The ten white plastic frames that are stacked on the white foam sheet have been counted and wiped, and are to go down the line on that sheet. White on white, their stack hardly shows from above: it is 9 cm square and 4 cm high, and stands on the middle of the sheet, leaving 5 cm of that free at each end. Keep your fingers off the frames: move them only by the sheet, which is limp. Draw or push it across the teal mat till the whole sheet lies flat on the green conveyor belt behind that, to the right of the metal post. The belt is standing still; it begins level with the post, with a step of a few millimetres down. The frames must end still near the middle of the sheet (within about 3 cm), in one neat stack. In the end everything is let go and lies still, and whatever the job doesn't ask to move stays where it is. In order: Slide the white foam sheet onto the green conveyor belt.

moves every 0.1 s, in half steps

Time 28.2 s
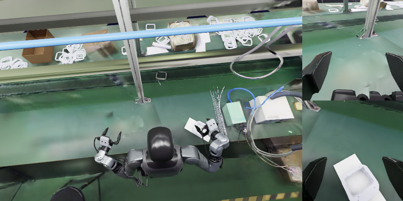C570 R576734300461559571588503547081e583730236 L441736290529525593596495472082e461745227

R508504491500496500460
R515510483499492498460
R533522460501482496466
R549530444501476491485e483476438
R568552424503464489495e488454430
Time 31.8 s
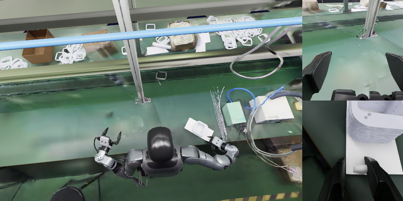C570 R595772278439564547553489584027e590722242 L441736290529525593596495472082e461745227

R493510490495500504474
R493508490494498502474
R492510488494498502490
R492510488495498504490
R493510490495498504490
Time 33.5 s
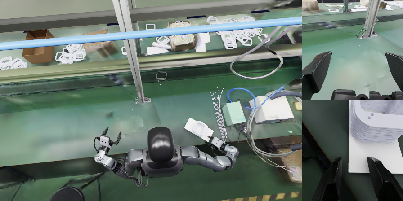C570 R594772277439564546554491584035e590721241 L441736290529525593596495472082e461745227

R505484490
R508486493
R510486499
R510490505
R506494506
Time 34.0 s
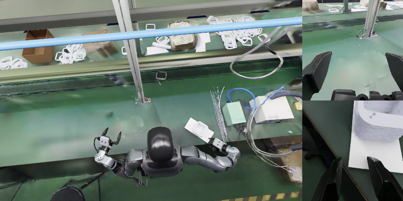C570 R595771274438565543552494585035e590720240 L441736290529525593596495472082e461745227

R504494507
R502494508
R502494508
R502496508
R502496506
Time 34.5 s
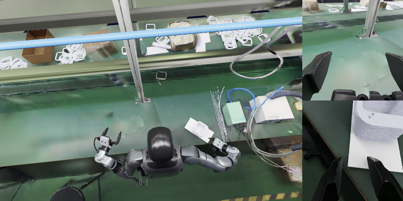C570 R595770275438565544552493585035e590720240 L441736290529525593596495472082e461745227

R501498504
hold
hold
hold
hold
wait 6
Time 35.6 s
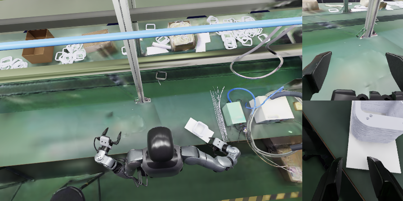C570 R596770275438565545553492585035e590720240 L441736290529525593596495472082e461745227

R497502497500502500492
R494506494500504500492
R491512492500504500495
R489518491
R490518488
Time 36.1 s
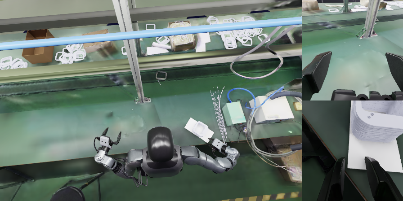C570 R595771275439564547555490583028e590720239 L441736290529525593596495472082e461745227

R493516490
R497512490496500499473
R499508490496500499473
R497508490494502502484
R500508494494502502488
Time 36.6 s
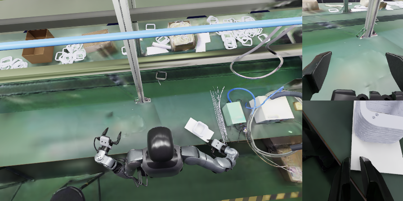C570 R594772275439564547553489584012e589721239 L441736290529525593596495472082e461745227

R500508494494502502489
R500508494494502502489
R500508494496504501490
R500508494496504501490
R500508494496504501490
R500508494494504502490
R500508494494504502490
R500508494494504502490
R500508494494504502490
R500508494494504502490
R499504496494504502490
R499500498494504502490
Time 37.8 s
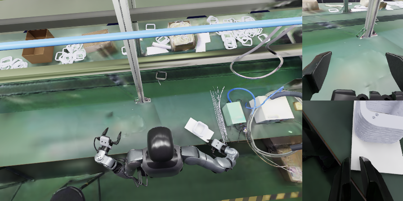C570 R594772274439564547554490584011e590720239 L441736290529525593596495472082e461745227

R497498505494504502490
R498496513496504501491
R497496516498504501491
R496498514498502501491
R495502506
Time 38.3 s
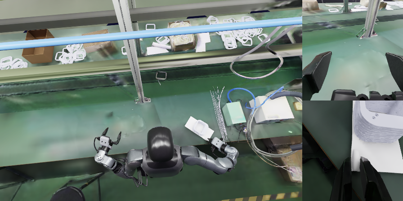C570 R594771277440564548557492582010e591718238 L441736290529525593596495472082e461745227

hold
R499504498
hold
hold
R499502496
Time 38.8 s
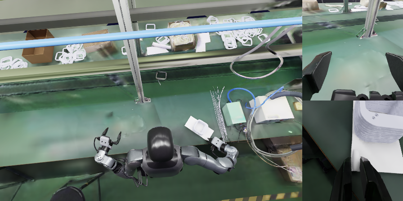C570 R594771277440564547556492582010e591717238 L441736290529525593596495472082e461745227

hold
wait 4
R497498505500504500491
R495498510500508500491
R486498521500518500491
R479498534502526499491
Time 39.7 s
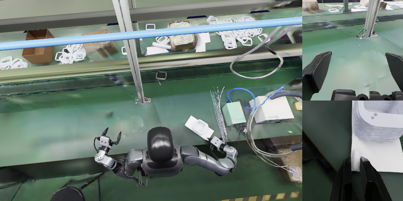C570 R593771278444566549561493579009e591713237 L441736290529525593596495472082e461745227

R464498551503536501491
R454498565505544503491
R441498578505546503491
R433496586504548501492
R429496592506542500492
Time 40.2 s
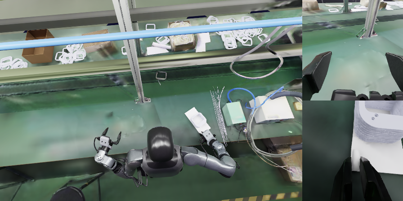C570 R583771291463567564582492557009e593703238 L441736290529525593596495472082e461745227

R429494588505538503492e504508520
R434496584503532503492
R437496579501528504492
R448498567501522502492
R456502554497518503492
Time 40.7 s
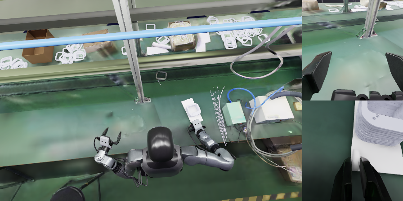C570 R571771309477566572592490538009e594707244 L441736290529525593596495472082e461745227

R469504535497512503492
R475500527499508503492
R485498513
R488494510
R489494506
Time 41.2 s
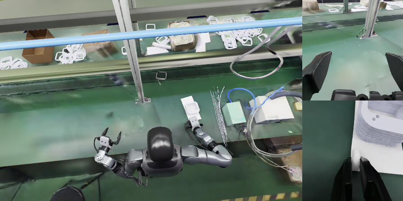C570 R568772312481567572593490534009e594711248 L441736290529525593596495472082e461745227

R489494506
R489494506
R489494506
R492494507
R493494504
R495494504
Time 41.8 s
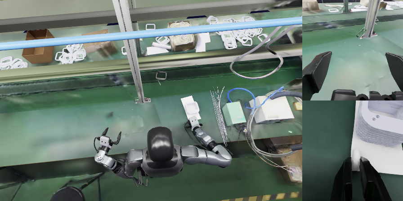C570 R568771313481567572594491534009e594711248 L441736290529525593596495472082e461745227

R497494503
R499496503
R499496503
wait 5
R501500508
R498500513
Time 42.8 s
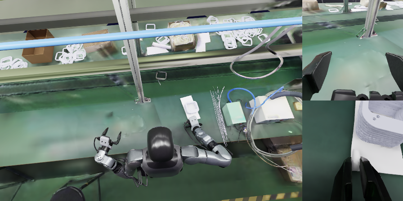C570 R567770314479565573594492534009e594712248 L441736290529525593596495472082e461745227

R496502528
R498510534
R497512549
R495514558493500498492
R496514566493500498492
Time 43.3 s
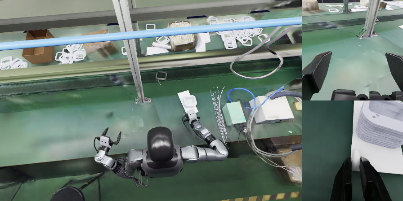C570 R564769326478563574593492535009e592717256 L441736290529525593596495472082e461745227

R497518570493500498492
R498518572492502496492
R498516574492502496492
R498514574494502494492
R499514576496502493492
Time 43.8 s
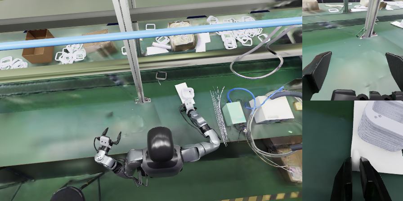C570 R559770344476564573593495535009e586724271 L441736290529525593596495472082e461745227

R498514578496502493492
R496512579498502492492
R493510578498506492492
R491508578498510492492
R487506571498514494492
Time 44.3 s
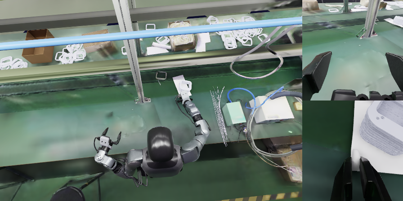C570 R554771361479565573594495532009e573725286 L441736290529525593596495472082e461745227

R487506565498516494492
R489504552498518494492
R491502543499518492492
R497498530499514492492
R499496523502510493492
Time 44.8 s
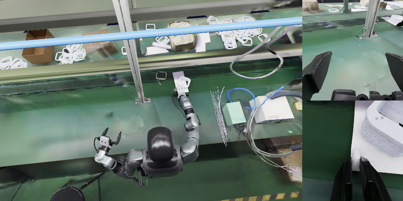C570 R550773370487566574598495521009e560723295 L441736290529525593596495472082e461745227

R502494514500504494492
R502494508
R503494503500500494492
R501494504502500493492
R501494504502498493492
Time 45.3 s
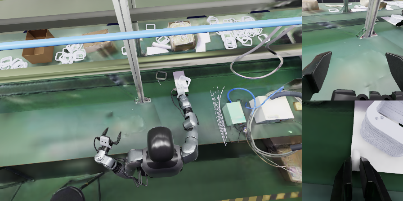C570 R550773371489566574598495519009e557722296 L441736290529525593596495472082e461745227

R501492504
R501494504
R501494504
R501494504
R499494504
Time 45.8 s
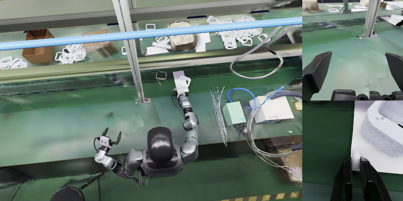C570 R550772371490567574598492520009e557722296 L441736290529525593596495472082e461745227

R501496504
R501496502
hold
hold
hold
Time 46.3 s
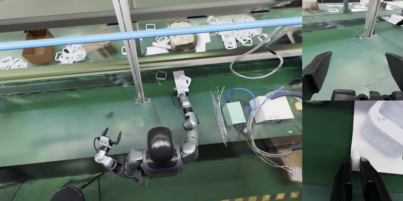C570 R550772372490566574598492520009e557722296 L441736290529525593596495472082e461745227

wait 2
R502502499
R504502499
R510502499499502503492
R515500500
R519500500500504500492
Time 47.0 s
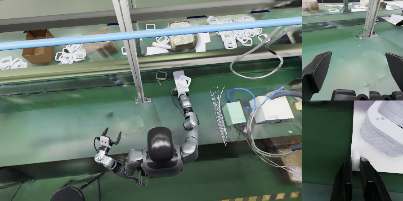C570 R551772372489566574598493520009e558722296 L441736290529525593596495472082e461745227

R521500500
R523500499
R523500499500506500492
R519498500
R519500500
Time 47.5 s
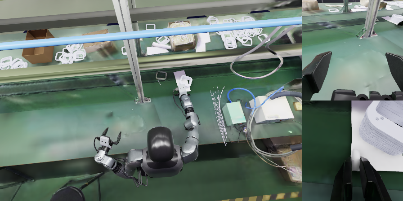C570 R554772371491566574598492519009e559722296 L441736290529525593596495472082e461745227

R523500499
R525502498
R527500500
R525502498500506500492
R527500498499506498492
